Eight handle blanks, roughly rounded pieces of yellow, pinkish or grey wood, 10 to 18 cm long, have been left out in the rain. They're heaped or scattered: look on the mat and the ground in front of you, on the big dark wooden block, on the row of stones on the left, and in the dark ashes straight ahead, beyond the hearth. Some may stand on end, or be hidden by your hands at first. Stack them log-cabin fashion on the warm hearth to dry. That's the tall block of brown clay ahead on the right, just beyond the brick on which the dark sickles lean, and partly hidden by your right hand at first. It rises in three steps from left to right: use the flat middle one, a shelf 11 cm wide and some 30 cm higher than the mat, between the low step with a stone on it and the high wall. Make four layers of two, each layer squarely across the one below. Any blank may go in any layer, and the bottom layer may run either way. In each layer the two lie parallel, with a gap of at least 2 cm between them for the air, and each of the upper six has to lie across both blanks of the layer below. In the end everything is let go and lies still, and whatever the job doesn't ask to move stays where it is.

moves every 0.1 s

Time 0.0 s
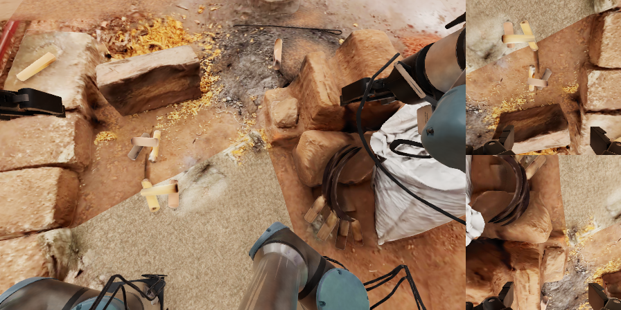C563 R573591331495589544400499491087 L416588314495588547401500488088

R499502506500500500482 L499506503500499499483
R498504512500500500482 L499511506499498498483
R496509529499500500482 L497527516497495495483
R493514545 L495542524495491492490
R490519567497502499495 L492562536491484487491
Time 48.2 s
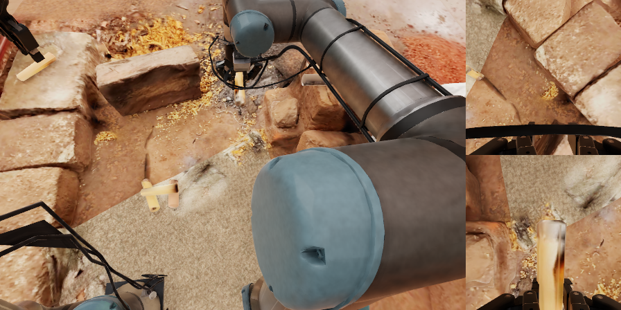C563 R515634382507600504400507495029 L376607372500600500415500553042

R608443520506501499490
R608444520507501499490
R609446521506500499490
R609448520506500499490
R602455519505500500490
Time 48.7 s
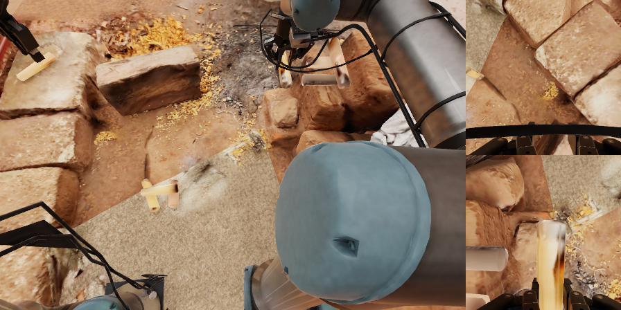C563 R548618389508599510400508496029 L376607372500600500415500553042

R595461517505500500490
R575473514504500500490
R558483510
R537490506
R522495504
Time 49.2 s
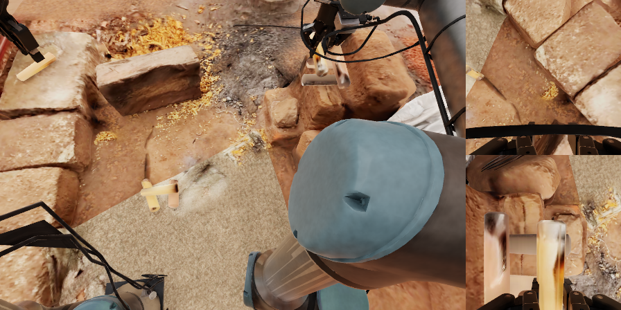C563 R569610392508599513400509496029 L376607372500600500415500553042

R511497503
R505499502
R503499501
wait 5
R500507501
R500515501
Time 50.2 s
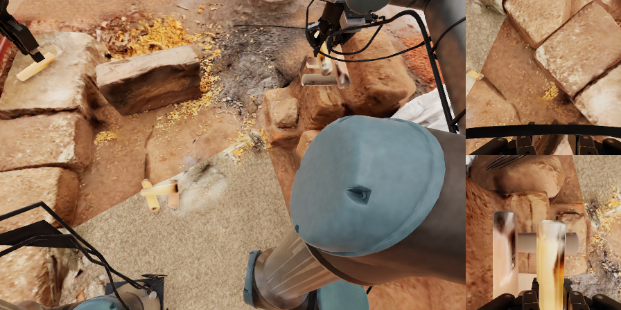C563 R571610393508599514400509496029 L376607372500600500415500553042

R500523500
R500529500501500500490
R500527500
R500523500
R500516499
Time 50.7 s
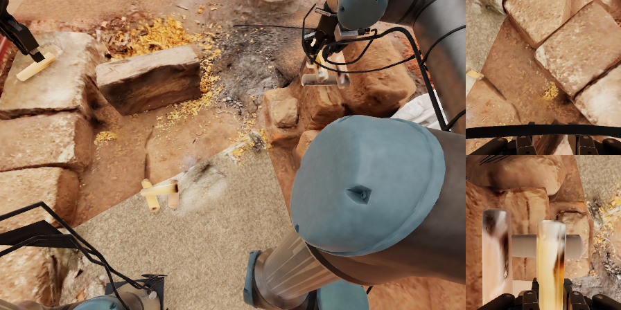C563 R571617393508599515400509497029 L376607372500600500415500553042

R500509499
R500505499
R500502499
hold
hold
hold
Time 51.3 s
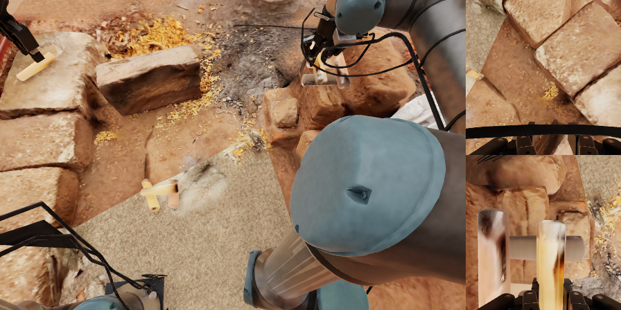C563 R572619393508599515400509497029 L376607372500600500415500553042

R500500500500500500514
R500500500500500500511
R500500500500500500511
R500500500500500500511
R499493499500500500509
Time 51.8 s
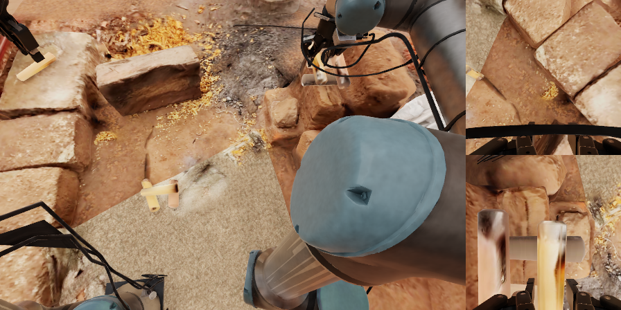C563 R571619393508599515400509497041 L376607372500600500415500553042

R499487498
R496475495
R494465493
R481463485500503500500
R469465478500505501500
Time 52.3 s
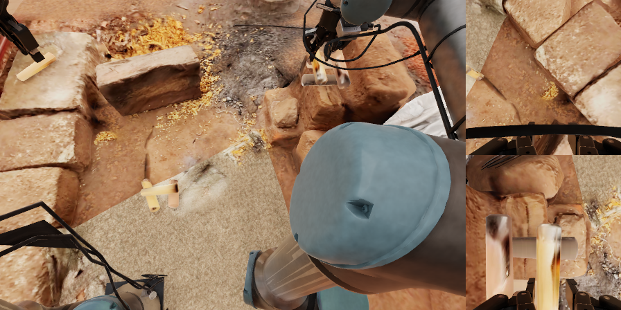C563 R570612391508599515400508497040 L376607372500600500415500553042

R447475466500510502525
R430486456500514503525
R416501449500519504525
R407514444500522505525
R404525441499526505512
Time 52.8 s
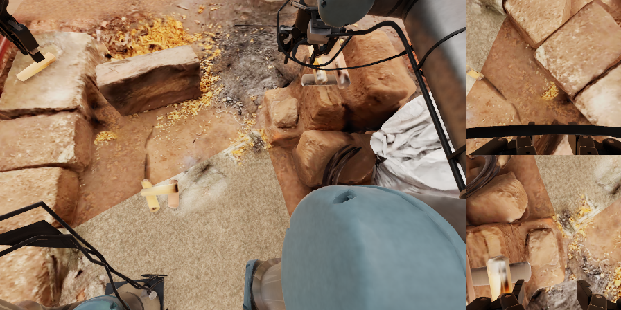C563 R549609378507599513401505513065 L376607372500600500415500553042

R403533441499529506500
R403539441499532506500
R404544441499535506500
R405548441499537506500
R406550441498538506500
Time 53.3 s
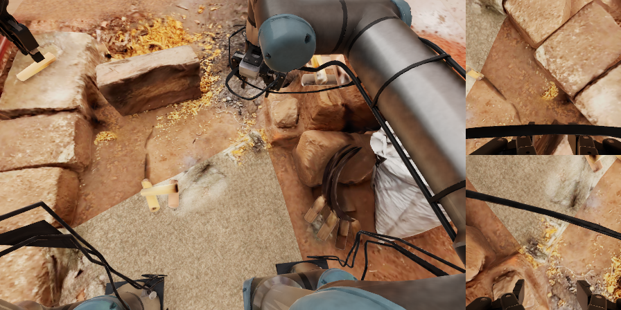C563 R520621361505599510411499545064 L376607372500600500415500553042

R407553442498539505500
R408554442497539505500
R408557442497539505500
R409559442497538504500
R410561443497537504500
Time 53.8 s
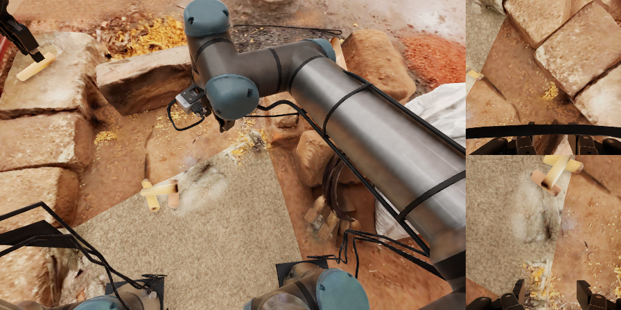C563 R492637344503600507436497577064 L376607372500600500415500553042

R411562443497536503500
R412564443497535503500
R412565443496533502500
R414567444497530502500
R415568444497527502500
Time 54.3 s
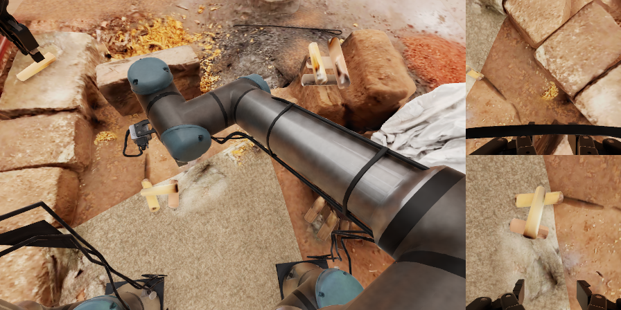C563 R465656327501600503467498594064 L376607372500600500415500553042

R423565449497522501500
R431562454498518501500
R447552464498512500500
R461542474499508500500
R476528484499505500500
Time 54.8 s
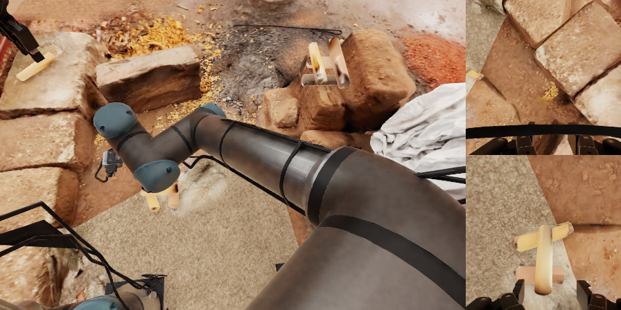C563 R447673314501600500484500599064 L376607372500600500415500553042

R486518491
R492510495
R496505498
R497503499
R498501500
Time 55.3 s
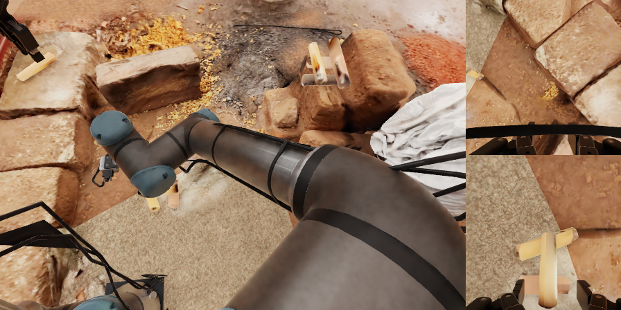C563 R444676313501600500486500599064 L376607372500600500415500553042

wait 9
R500506500
R500511500
R501525501
R501538501
R502548501
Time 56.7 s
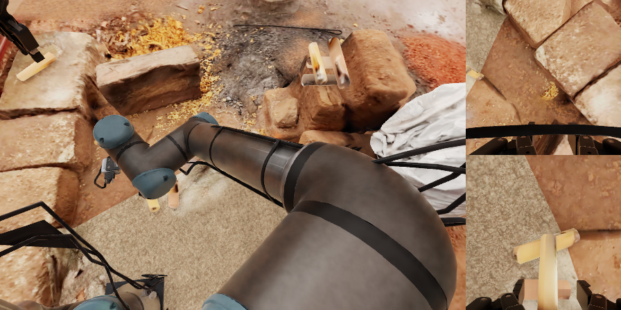C563 R444681313501600500486500599064 L376607372500600500415500553042

R502555501
R502549500
R502542500
R501532500
R501524500
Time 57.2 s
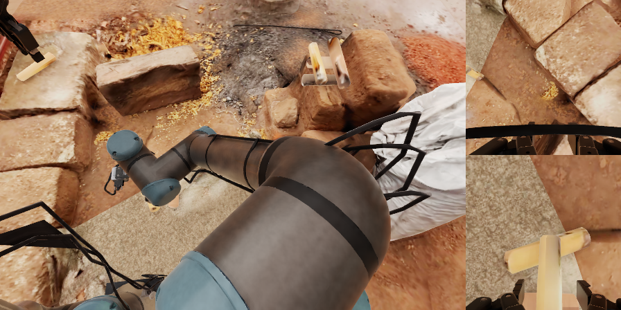C563 R444695313501600500486500599064 L376607372500600500415500553042

R501516500
R501510500
R501505500
R501503500
hold
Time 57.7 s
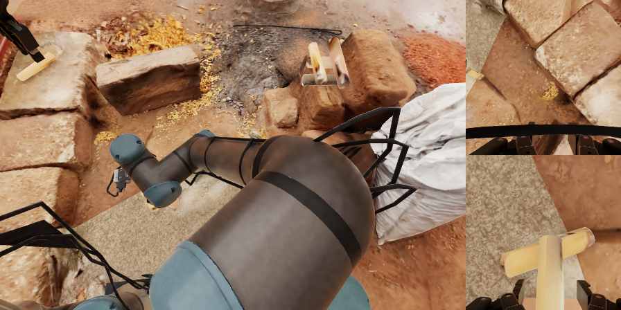C563 R444698313501600500486500599064 L376607372500600500415500553042

hold
hold
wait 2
R500499501500500500460
R500499501500500500460
R500498501500500500460
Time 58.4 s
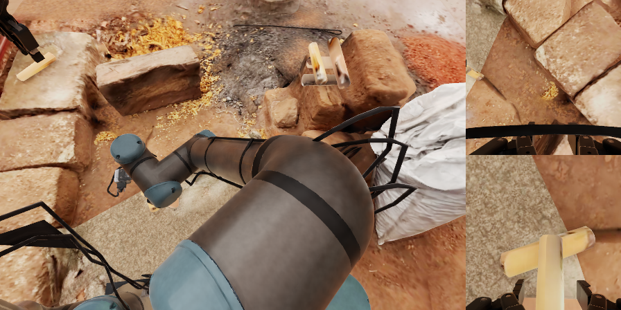C563 R444698313501600500486500599058 L376607372500600500415500553042

hold
R500498500500500500460
R499498500501500500464
R499492500501500500469
R499487501501500501469
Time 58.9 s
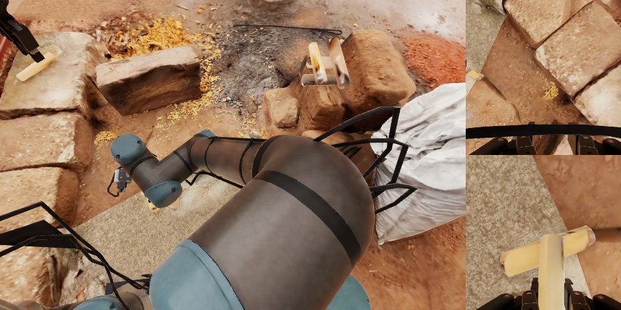C563 R444698313501600500486500599030 L376607372500600500415500553042

R500478501500500501469
R501471501
R510457506
R519444512
R533429522
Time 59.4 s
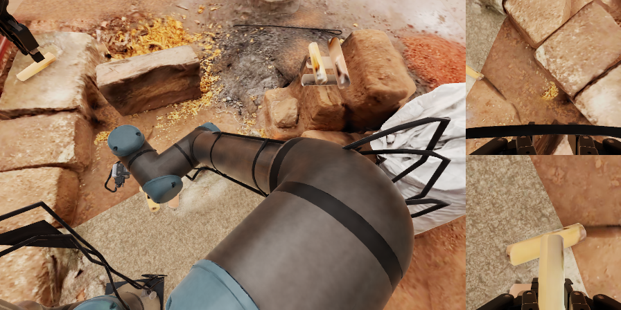C563 R446690314500600500486501599030 L376607372500600500415500553042

R545418531
R556413539501501501490
R563412545
R570415549501502502490
R575418552501502502490
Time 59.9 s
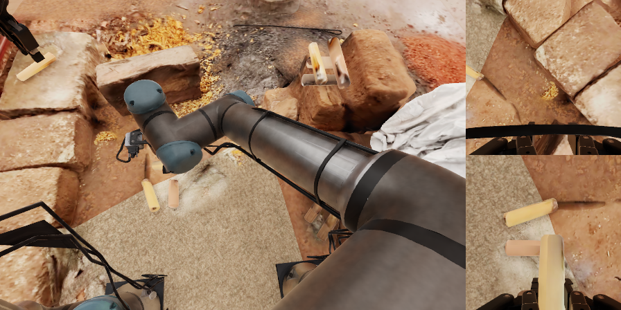C563 R461666325500600500487500599030 L376607372500600500415500553042

R579422554501502502490
R582425555501502502490
R585429556501502502490
R587431557501502502490
R589435558501502502490
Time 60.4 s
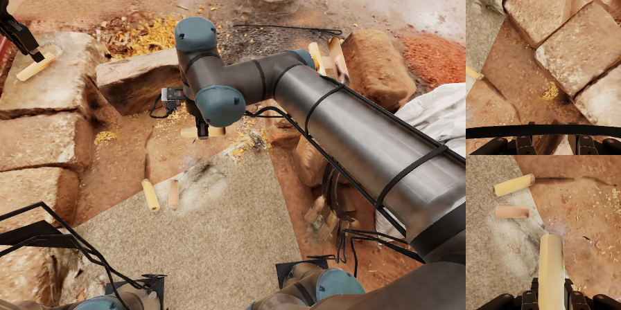C563 R488642343498600500489499599030 L376607372500600500415500553042

R591437558501503501490
R593440559
R594442559
R595445559500503500490
R596447559
